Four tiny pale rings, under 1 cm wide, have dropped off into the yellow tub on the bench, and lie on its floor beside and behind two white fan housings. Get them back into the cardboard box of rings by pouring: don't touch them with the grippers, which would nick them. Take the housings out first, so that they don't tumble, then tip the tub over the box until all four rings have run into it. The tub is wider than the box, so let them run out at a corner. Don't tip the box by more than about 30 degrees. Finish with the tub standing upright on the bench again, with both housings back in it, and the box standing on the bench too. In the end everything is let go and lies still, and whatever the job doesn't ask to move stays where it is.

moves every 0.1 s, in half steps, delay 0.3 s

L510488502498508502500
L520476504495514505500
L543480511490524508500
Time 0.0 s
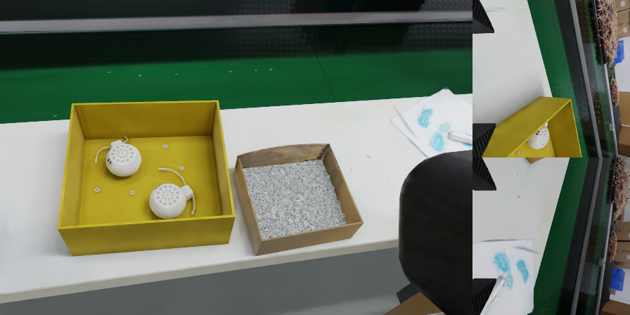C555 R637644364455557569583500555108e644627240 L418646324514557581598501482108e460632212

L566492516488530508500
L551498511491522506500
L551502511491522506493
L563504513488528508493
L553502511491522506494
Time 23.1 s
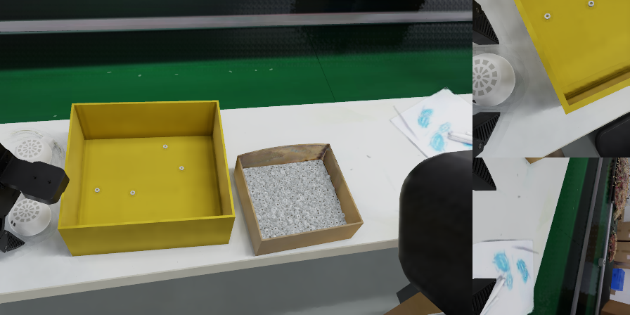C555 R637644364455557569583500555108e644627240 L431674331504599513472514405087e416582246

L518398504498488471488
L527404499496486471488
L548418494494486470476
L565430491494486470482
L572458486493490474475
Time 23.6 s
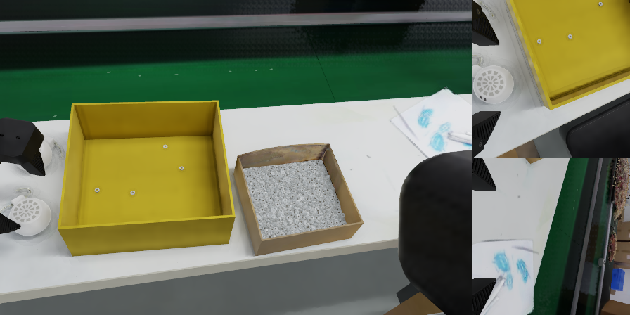C555 R637644364455557569583500555108e644627240 L434656330519598510481514403085e415578244

L570476486494492478482
L564486487496492481488
L562494484496492481488
L567498481494492478491
L565502481494494480494
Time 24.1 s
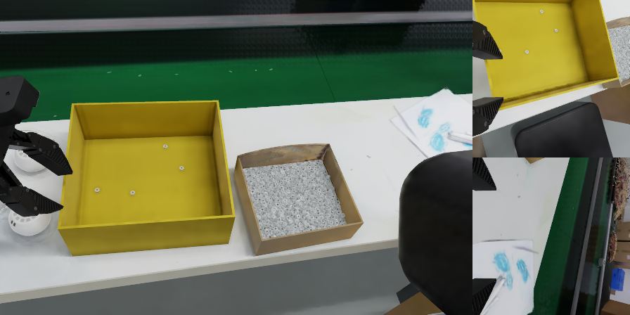C555 R637644364455557569583500555108e644627240 L451641328543590508496511401051e415575241

L565502483494494480500
L565502483494492480500
L557504483493494482500
L537502487496496489500
L528508492498496489500
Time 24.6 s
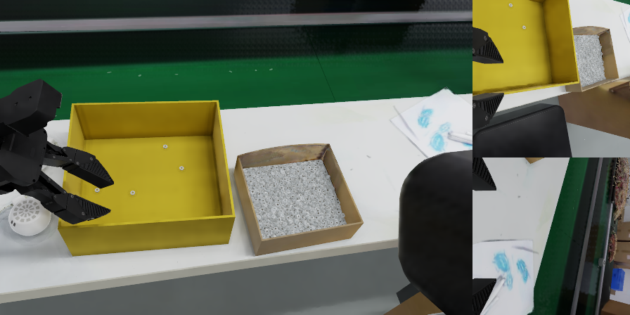C555 R637644364455557569583500555108e644627240 L468639325559580509505508400040e415574238

L528512492496496489500
L525518489496498491500
L522512492497498493500
L518510493497498493500
L515508495
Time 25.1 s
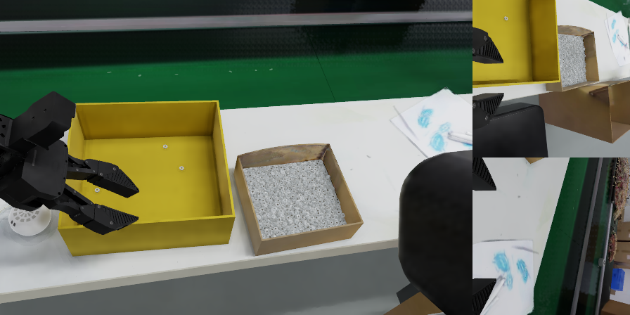C555 R637644364455557569583500555108e644627240 L479641322569572510512503401040e415574237

L513508497499500496500
L511504496499498496500
L511506496499498496500
L511506496499500496500
L509504496
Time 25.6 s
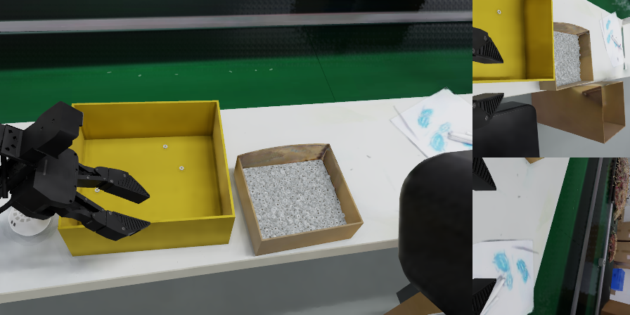C555 R637644364455557569583500555108e644627240 L482643322572569510513502401040e415575238

L502502498
L500502498
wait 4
L506520501
L512542502
L511532498
L509526498498500500487
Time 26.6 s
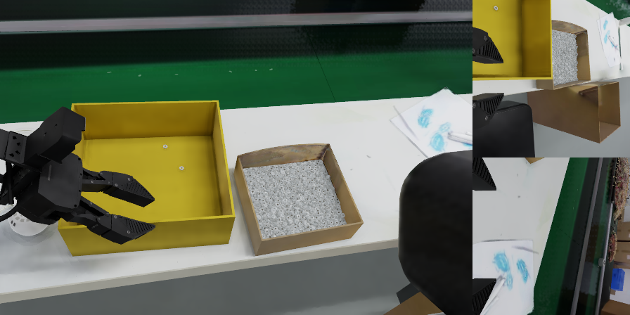C555 R637644364455557569583500555108e644627240 L484644321573567511514501401040e415576238

L508528502500500500487
L511532498498500500490
L506526499
L506520501
L506518501
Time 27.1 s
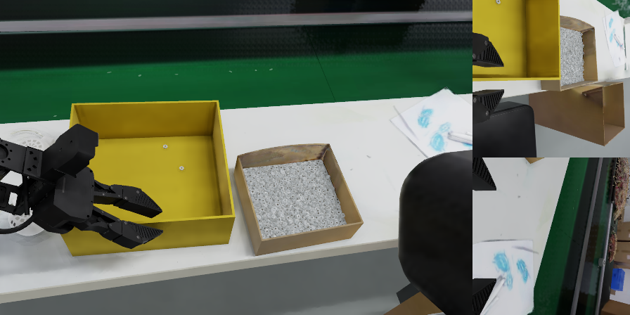C555 R637644364455557569583500555108e644627240 L487652321573567511514500401030e415579241

L504514499
L504512499
L504510501
L504510501
L502512500
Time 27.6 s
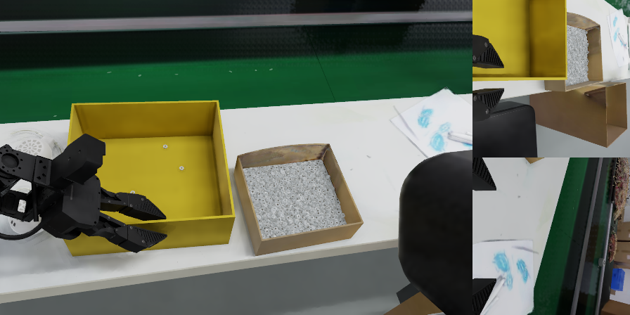C555 R637644364455557569583500555108e644627240 L488657322573567510514500401027e416582242

L502508498
L502504498500500500472
L502500500502500500472
L502500498500502500481
hold
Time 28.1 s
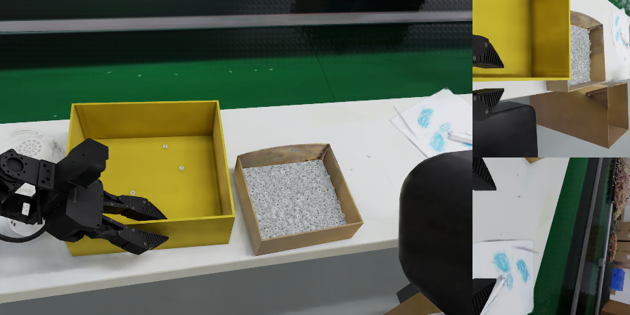C555 R637644364455557569583500555108e644627240 L488659322573567510514500401023e416583243

hold
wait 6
L496476501499500496496
L493454503497500493496
L485418511493498482496
L479388522492498472496
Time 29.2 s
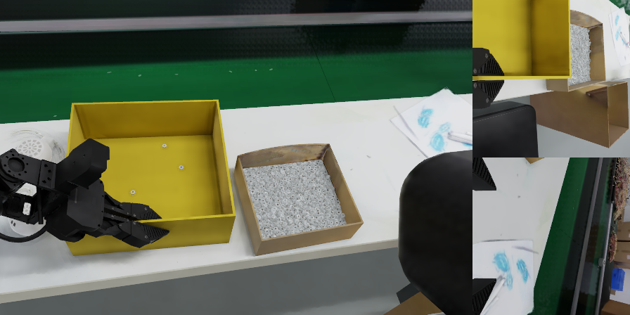C555 R637644364455557569583500555108e644627240 L489659321574567509513499401004e416583243

L477378530490498469496
L484380529490498469496
L505380524490498467496
L521382519489496467496
L538386512489498467496
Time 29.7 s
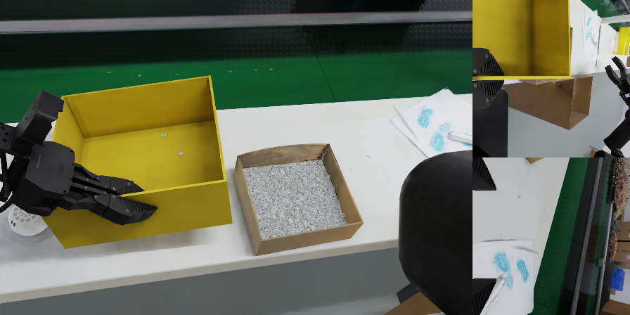C555 R637644364455557569583500555108e644627240 L485637322586551502511484402004e415580243

L552390507489498467496
L569400502489500467496
L578410500489498467496
L587420494487498465496
L592428489487498467496e506530509
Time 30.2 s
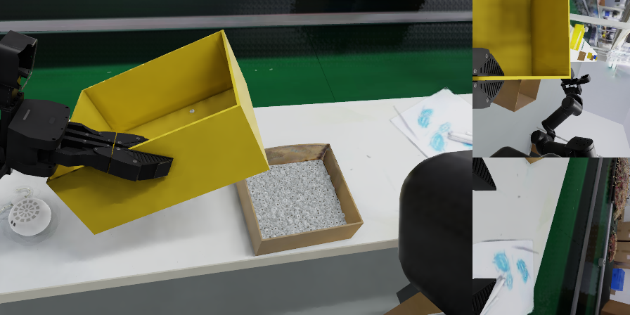C555 R637644364455557569583500555108e644627240 L494610324597523499507467406004e416580245

L584446487488500471496e508534510
L570452488493500474496
L565460493493498476496
L542472494495498485496
L542476493495498485496
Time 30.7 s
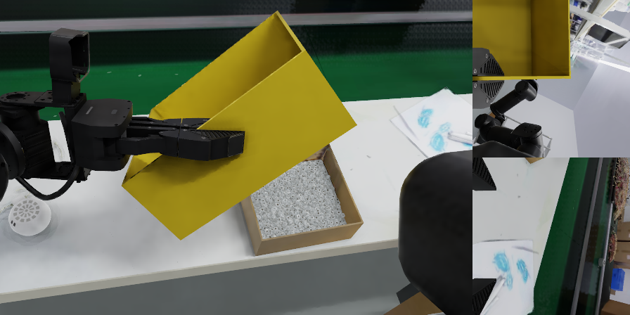C555 R637644364455557569583500555108e644627240 L515594323600495500498454411004e417585247

L556472497492496478496
L568470488491500474496
L568476490489498473496
L567478492488496469496
L553484489491498476496e533566509
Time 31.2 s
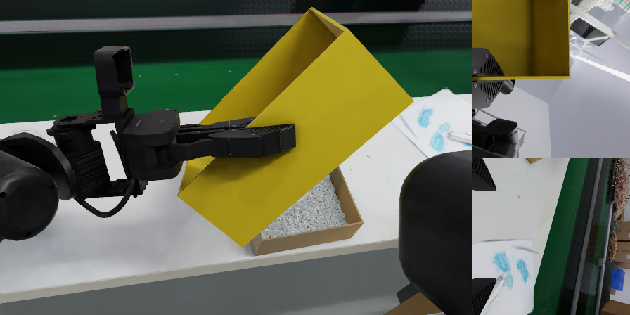C555 R637644364455557569583500555108e644627240 L529588322598479503492449414004e420592251

L551490492489496473496e544576505
L553488501489494465496
L550494504483494464496
L539502516480494467496
L516500530478492467496
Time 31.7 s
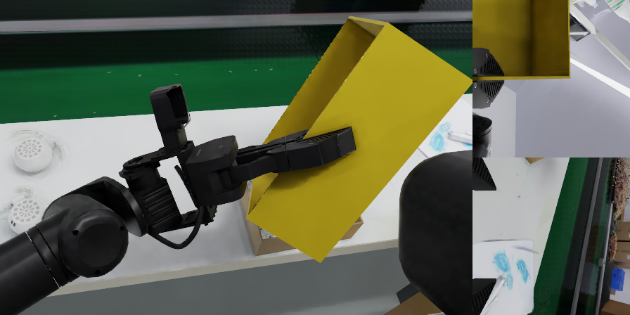C555 R637644364455557569583500555108e644627240 L545586320590457509482444419004e428609254

L500494539476492468496
L476494548477492471496
L460494553477492471496
L448500554479492473496e520520482
L445502550481492476496e516518481
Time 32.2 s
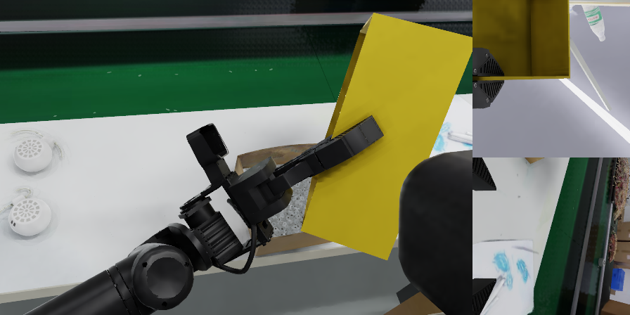C555 R637644364455557569583500555108e644627240 L551586327573437525469436430004e442625254

L453500537486494481496
L454502535488494481496
L446504542484494478496
L454504533487494483496
L455504529488494481496
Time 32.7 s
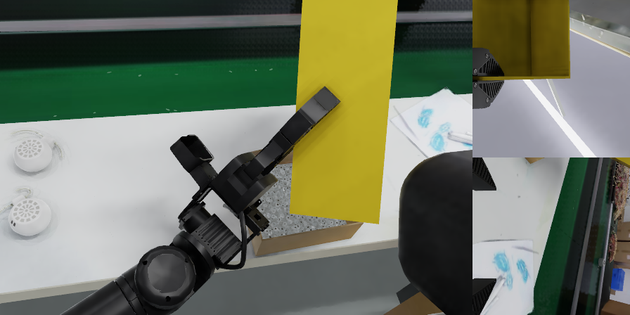C555 R637644364455557569583500555108e644627240 L540588339557429542459431440004e446629251

L446508536485494476496
L453508529488494481496
L454512525490494481496e516514483
L445520527487492475496e521516480
L450518522488492479496
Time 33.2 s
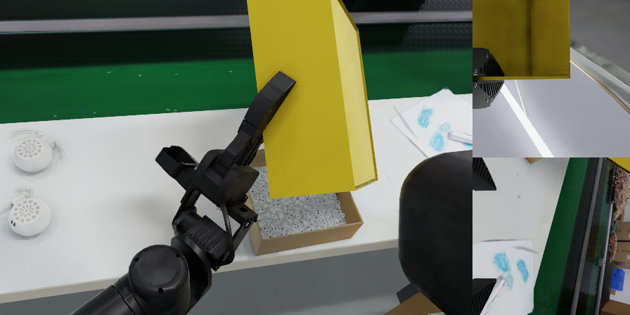C555 R637644364455557569583500555108e644627240 L528592348544428554450431448004e447630249

L454520517490494480496
L450524514490494478496
L454524513492494480496
L474508507496496489496
L479506502498496489496
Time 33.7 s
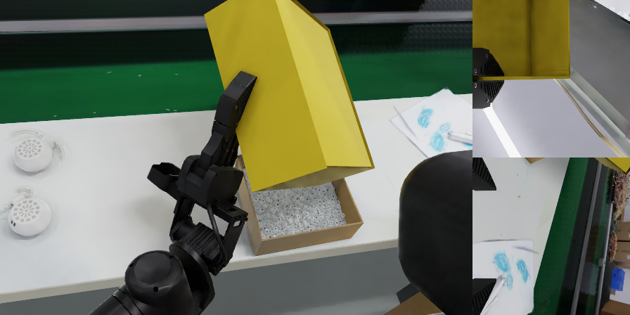C555 R637644364455557569583500555108e644627240 L517598354527429565440435453004e450633245

L475510501499496487496
L477512501498498489496
L481508502500498492496
L484502501500498492496e512508492
L487500501500498492496e512508492
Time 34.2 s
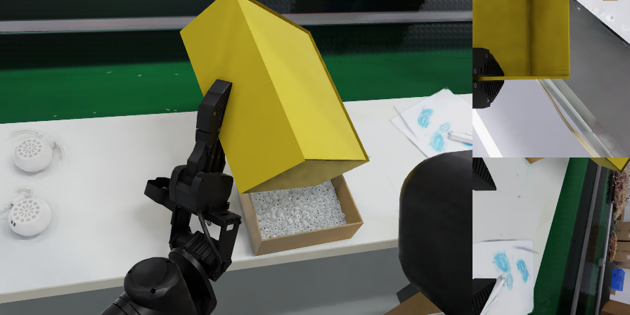C555 R637644364455557569583500555108e644627240 L509604356516430570435440455004e452634243

L487500501499498494496
L488500500
L490498500501498494496
L489500502501498494496
L492498500
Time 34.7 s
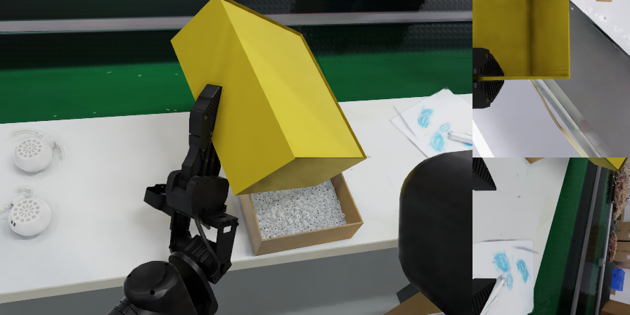C555 R637644364455557569583500555108e644627240 L506607356511431572432442455004e454635241

L494494499
L494490499
L496490499
L496490499
L498490500
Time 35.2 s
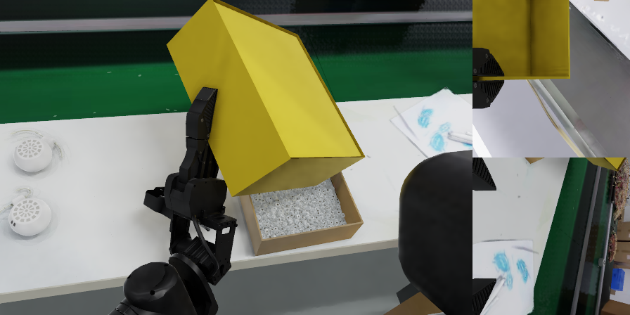C555 R637644364455557569583500555108e644627240 L504609356509432572431443455004e455635241

L498492500
L498492500
L500496500
hold
hold
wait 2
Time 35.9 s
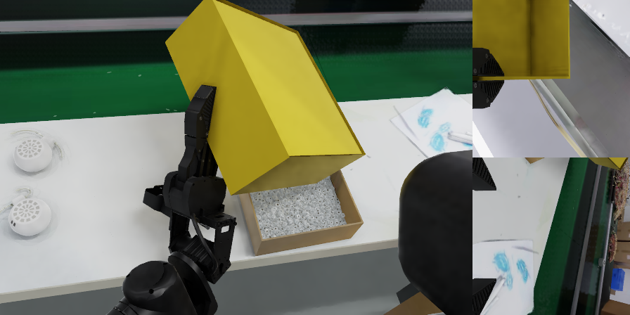C555 R637644364455557569583500555108e644627240 L504608356508431572431444454004e454635241

L500484500503502507496
L500468502505504513496
L498444502512504523496
L496430501516506530496
L490428500518506532496
L488432498519506535496
L487440495517506534496
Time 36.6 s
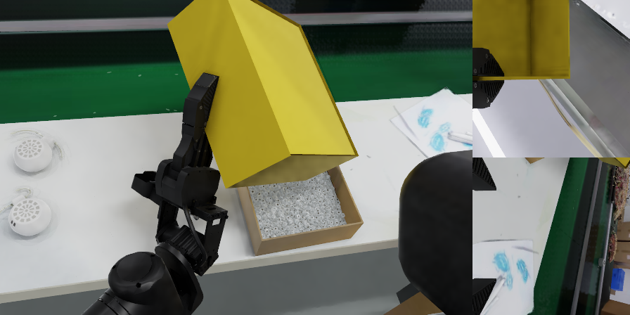C555 R637644364455557569583500555108e644627240 L504600356519429568436439453004e449631242

L483444494518506532496e456458505
L481454492518506532496e460458504
L477466493517504534496
L475478495515504534496
L473482490516504532496
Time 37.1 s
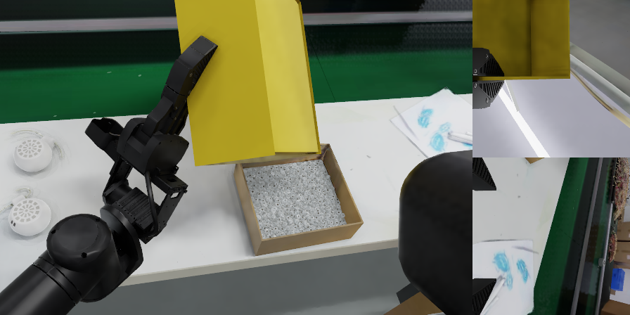C555 R637644364455557569583500555108e644627240 L502585354545428553453430446004e435620246

L471490490518504532496
L469494490518504532496
L469498490517504534496
L470500488518504532496
L468494485518502532496
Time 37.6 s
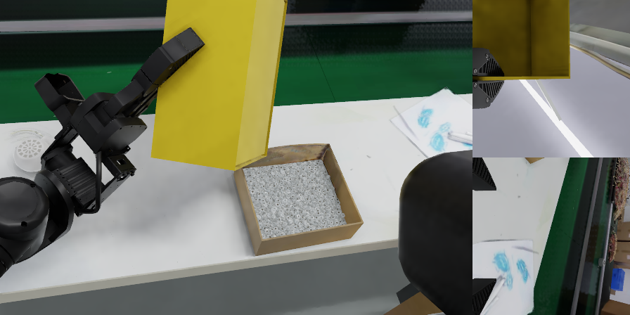C555 R637644364455557569583500555108e644627240 L498581350569439539471427438004e426608247

L468486485518502532496
L469484483518504530496
L471488482518504530496
L473498482518502532496
L473502482518502532496
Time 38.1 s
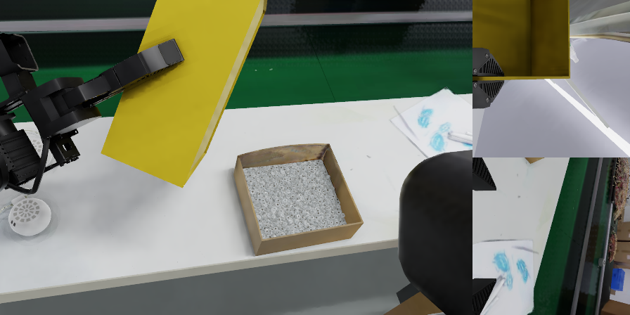C555 R637644364455557569583500555108e644627240 L493582345586457527487430429004e421597247

L475510481518504530496e493480494
L477516481520504531496e495484495
L479530481518504530496
L481542482518504530496
L486550481518504530496
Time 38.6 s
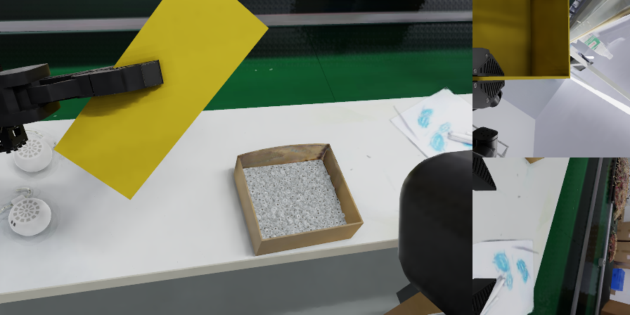C555 R637644364455557569583500555108e644627240 L488585338598484515503442419004e417588246

L488556479518506530496
L492562478516506530496
L496564481517504528496
L496540489511502517496
L498542489509502516496
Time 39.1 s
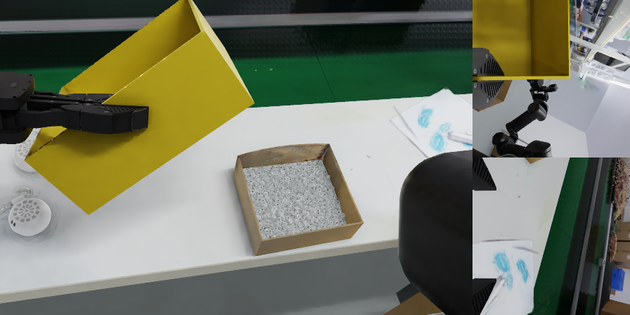C555 R637644364455557569583500555108e644627240 L485599332599512509513458410004e416584243

L499558487514504523496
L500550490510502519496
L504550491510502519496
L504562491514504523496
L504556491512504519496
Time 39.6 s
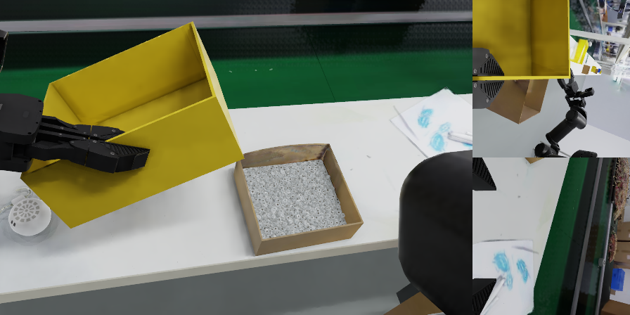C555 R637644364455557569583500555108e644627240 L484614327595532506516471406004e416582241

L508554491511502517496
L508562493512502519496
L510566492512504519496
L511564494511504517496
L513566495511504517496
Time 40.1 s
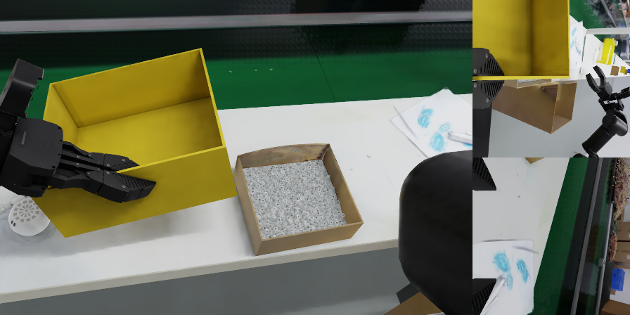C555 R637644364455557569583500555108e644627240 L485630324587549507517484403004e416581239

L511562494509502514496
L509538496507500508496
L506532499505500505496e505522495
L505532503505502505496e507526497
L505528503505500503496
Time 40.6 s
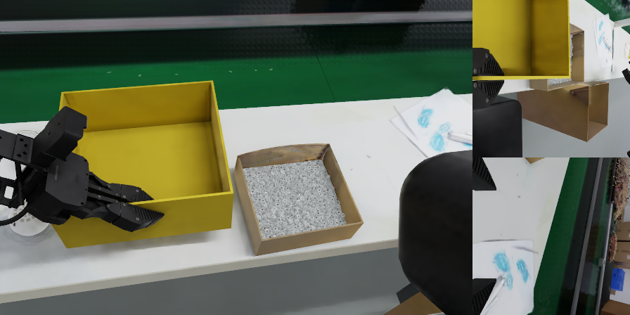C555 R637644364455557569583500555108e644627240 L487647322578562508515494401004e416584239

L501522504505498503496
L501518504
L502516502504500501496
L501514504
L501510504
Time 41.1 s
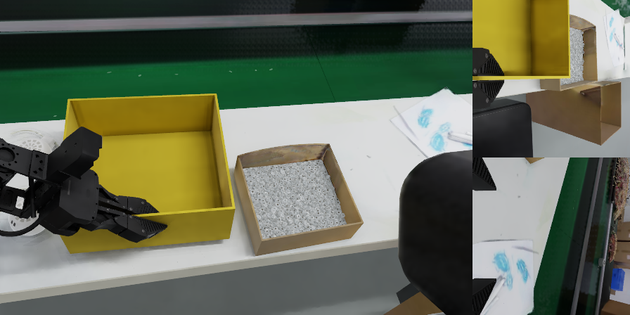C555 R637644364455557569583500555108e644627240 L488654321575566509514497401004e417588239

L501510504502498500496
L499510504504498503496
L501510504
L502506502
L500504502502500500526
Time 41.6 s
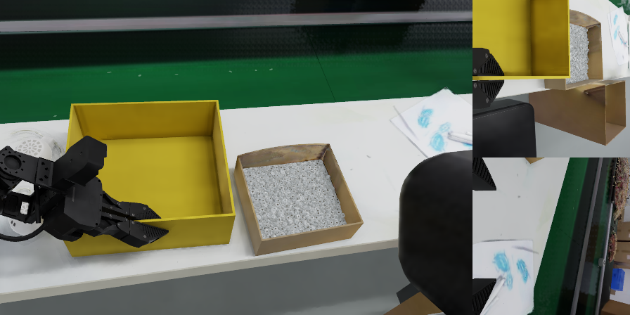C555 R637644364455557569583500555108e644627240 L488658321574567509514499401004e417590239

L500502502502500500526
L500502502500500500521
L498504502500498500508
L498504502
L498504500
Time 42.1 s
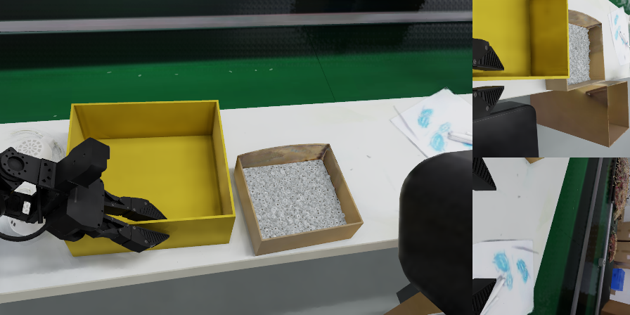C555 R637644364455557569583500555108e644627240 L489658321573567510513500401024e418590239

hold
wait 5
L500478500
L500454500
L491418504503504505500
L483398505505504507500
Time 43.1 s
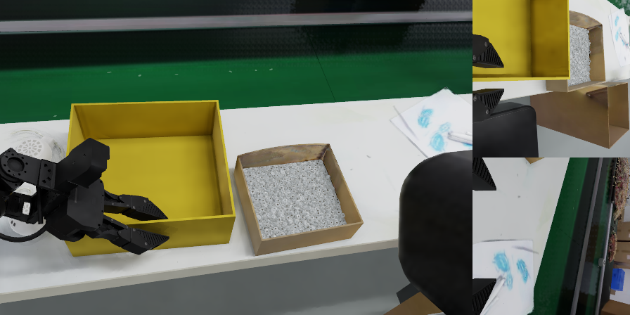C555 R637644364455557569583500555108e644627240 L489659322573567511514500401028e418590239

L459424510506506511509
L438462512505508517509
L429478516505506517507
L458484514506502511500
L457494511506502511520
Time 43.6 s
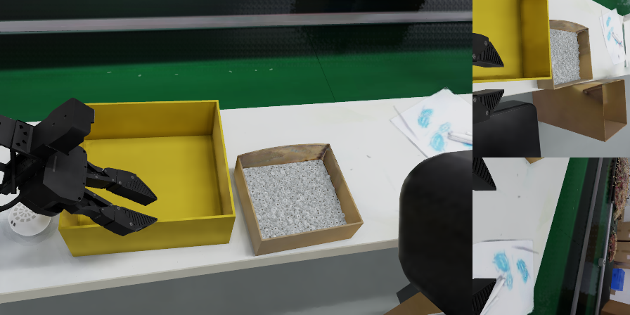C555 R637644364455557569583500555108e644627240 L483641322570571509511502401032e415578238

L439498510503506513520
L425496515505506515515
L454496513504502509505
L455496511504504511520
L438500512503506515519
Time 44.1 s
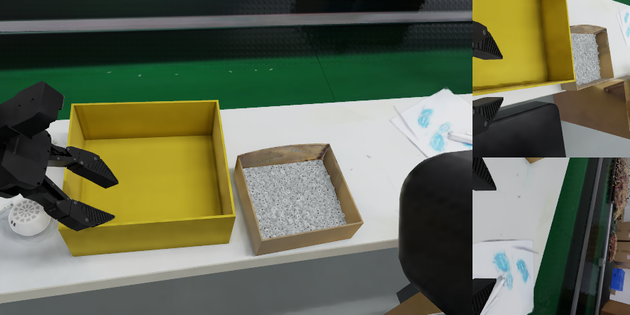C555 R637644364455557569583500555108e644627240 L470640324562578508506505400051e415576238

L427498517505504515515
L455496511504504509506
L457504511504504509513
L440514512505506513512
L430516514505504515509
